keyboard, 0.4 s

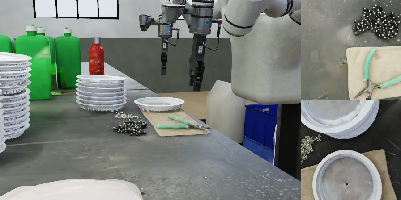R 52 120 1298, -5 97 -24, 5 24 97, 36. L 122 117 901, -6 99 15, -10 -16 98, 39. Camera 253, 0 18 98, 100 0 0

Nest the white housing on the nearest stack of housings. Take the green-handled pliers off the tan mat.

R> d5 f5 s2 l1 x2 L> d4 f2 w5 l2 x1
